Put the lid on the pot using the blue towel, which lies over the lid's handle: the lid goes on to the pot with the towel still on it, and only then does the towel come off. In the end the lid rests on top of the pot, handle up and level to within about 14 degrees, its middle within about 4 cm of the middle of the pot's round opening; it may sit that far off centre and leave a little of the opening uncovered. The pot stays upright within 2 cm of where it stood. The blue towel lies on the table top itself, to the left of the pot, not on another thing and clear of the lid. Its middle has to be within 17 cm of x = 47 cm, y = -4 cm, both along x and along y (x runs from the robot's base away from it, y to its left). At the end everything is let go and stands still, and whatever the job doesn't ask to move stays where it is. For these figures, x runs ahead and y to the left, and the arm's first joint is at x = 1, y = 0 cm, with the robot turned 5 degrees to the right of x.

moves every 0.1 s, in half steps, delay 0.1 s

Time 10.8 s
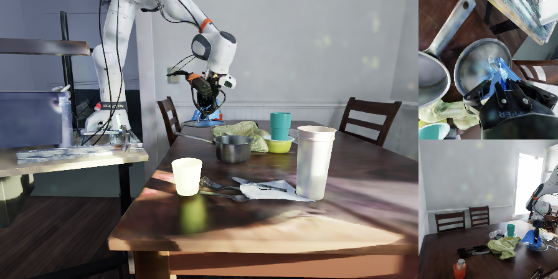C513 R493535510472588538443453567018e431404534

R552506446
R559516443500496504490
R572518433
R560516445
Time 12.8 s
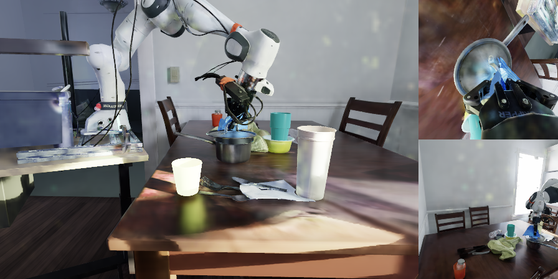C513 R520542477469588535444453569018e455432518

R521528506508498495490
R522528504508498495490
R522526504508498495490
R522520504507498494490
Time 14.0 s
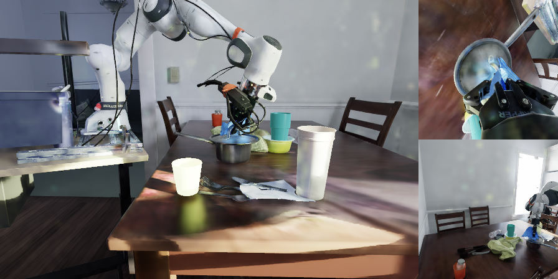C513 R523546477470587538443451566018e457436516

R502504501
R502504501
hold
hold
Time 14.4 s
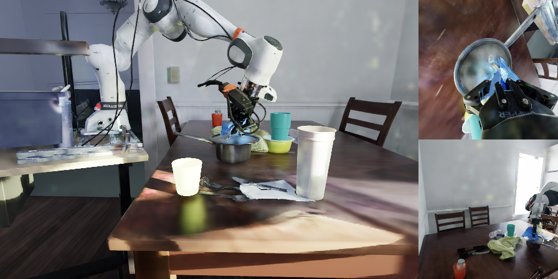C513 R523546477470587538443451566018e457436516

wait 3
R500504500498502499519
R500504500498502499519
R500504500498502499519
R496500500500500500510
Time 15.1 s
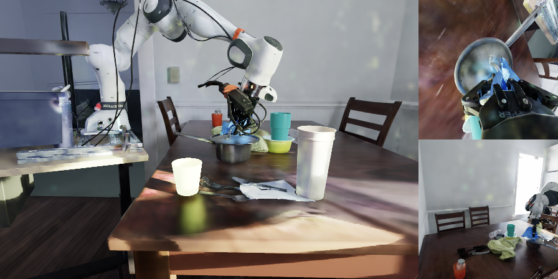C513 R524547477470587538443452566031e457437516

R496496500
R496494500
R496494500
R496494500
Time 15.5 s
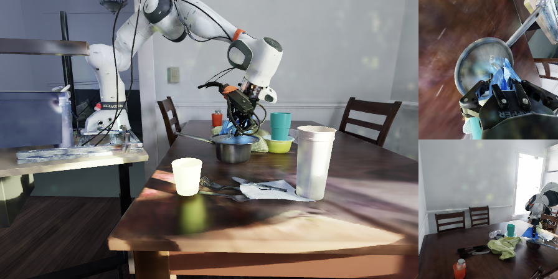C513 R524547477470587538443452566037e457437516

R497494501
R497494501
R496494500
R496494500
R504474500
R513454500
R530440507
R542432513
R534450511
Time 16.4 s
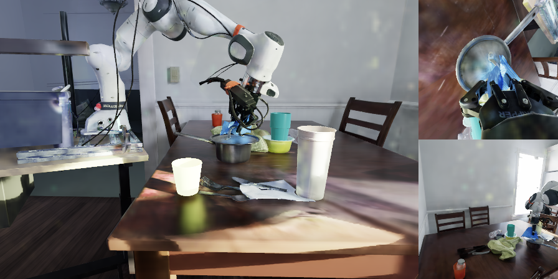C513 R526542478472588538441453566037e456435516

R521472506498502506500
R506492502500502506500
R498502499499502508500
R496504499500502506500
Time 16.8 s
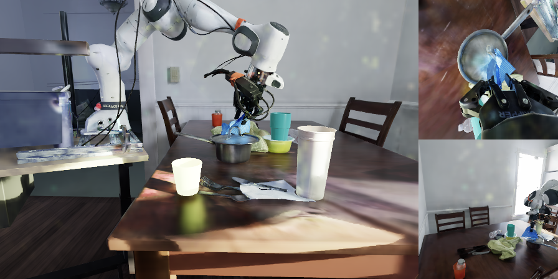C513 R530536479473588538441453566037e456435516

R499504497500502506500
R499504497
R501506496
R501506496
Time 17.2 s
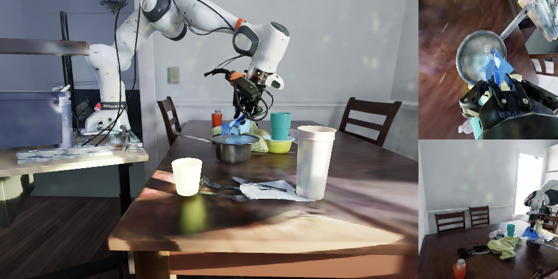C513 R529536479471587539443452566037e456436515

R503506499
R503502499
hold
hold
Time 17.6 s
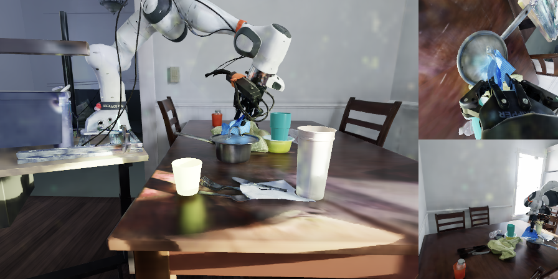C513 R530537479470587538443451566037e457437515

hold
hold
hold
hold
R497500501500500500464
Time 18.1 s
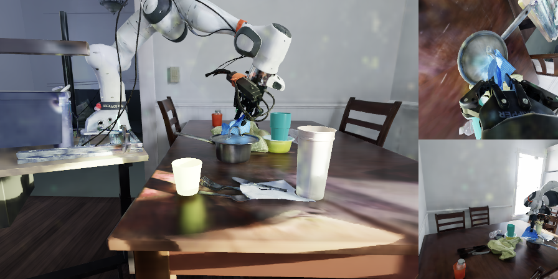C513 R530537479470587538443452566037e457437515

R497500501500500500464
R497500501500500500468
R497500501500500500477
R497500501500500500487
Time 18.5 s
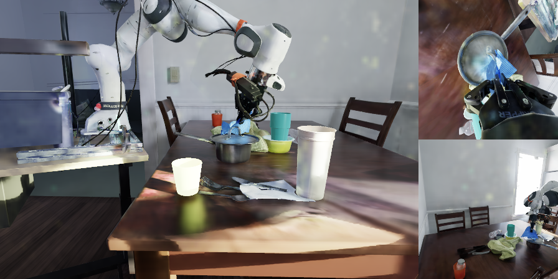C513 R530537479470587538443451566009e457437515

R497500501500500500495
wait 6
R499474504
R497450508
R493420525
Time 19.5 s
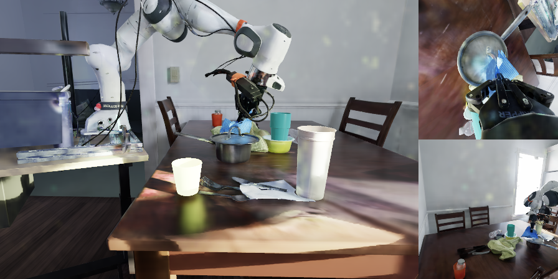C513 R530537479470587538443451566004e457437515

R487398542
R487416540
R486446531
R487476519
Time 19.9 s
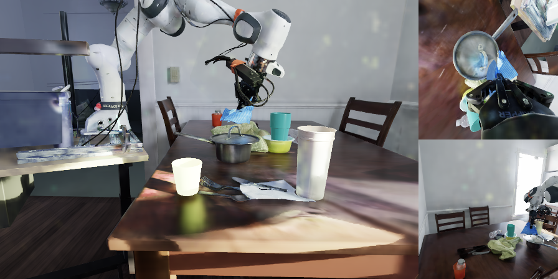C513 R530525482470588538442452566002e454431517

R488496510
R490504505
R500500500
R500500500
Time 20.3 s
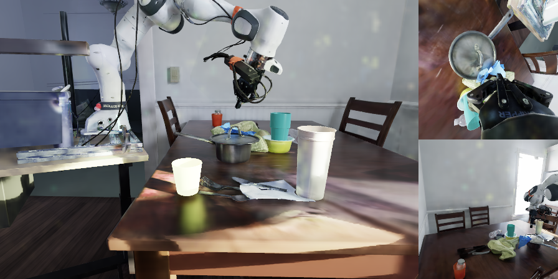C513 R528524484470587539443451566000e453429518

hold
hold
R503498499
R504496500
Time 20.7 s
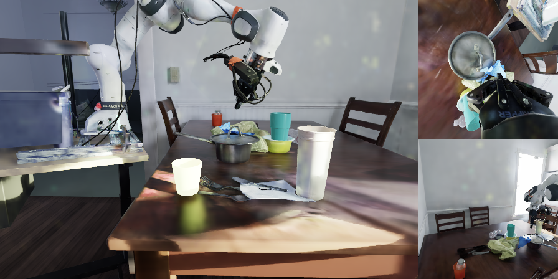C513 R528524484470587539443451566000e452428518

R504496500
R498498518492500493540
R489500536483500487540
R478498560475500482540
R465494577470500478540
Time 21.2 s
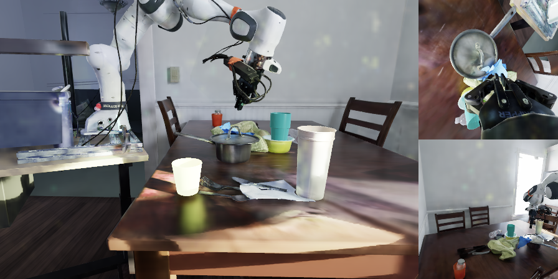C513 R529525485473590534441457568018e450424521

R456490586468502476538
R449490586471502474529
R452490561482502480519
R454492549483502481510
